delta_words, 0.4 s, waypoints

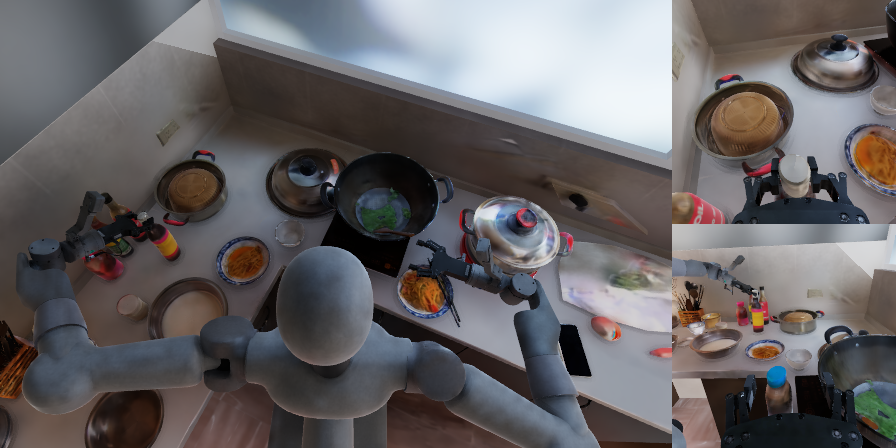R 229 851 409, -93 0 37, 37 0 93, 70. L -566 903 552, 50 45 74, 83 -2 -56, 30. Camera 1145, 1 86 51, 100 -1 0

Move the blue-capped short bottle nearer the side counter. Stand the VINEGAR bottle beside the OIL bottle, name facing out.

R up 1 tipaway 0 open 1 L up 30 away 3 tipaway 2 close 30
